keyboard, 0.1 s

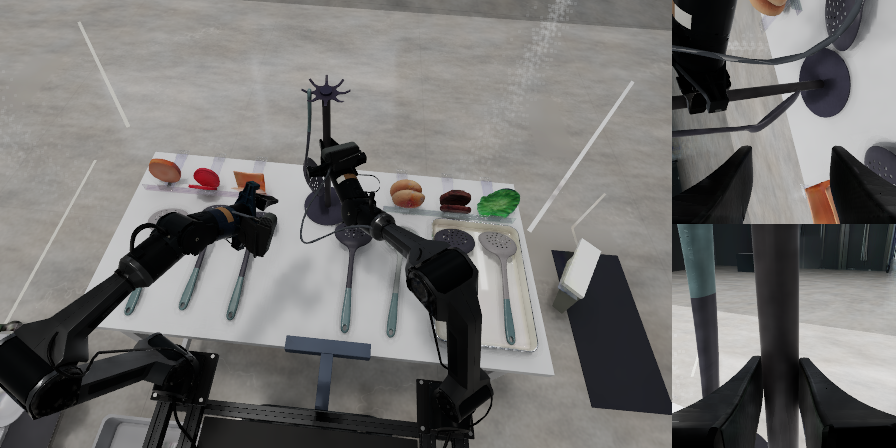R -5 650 652, -34 2 94, 94 -1 34, 19. L -126 638 442, 51 58 63, -30 81 -51, 43. Camera 913, 2 84 54, 100 -3 0

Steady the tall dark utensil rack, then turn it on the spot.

R> e4 x19 L> a10 f26 s11 k1 e4 j7 z3
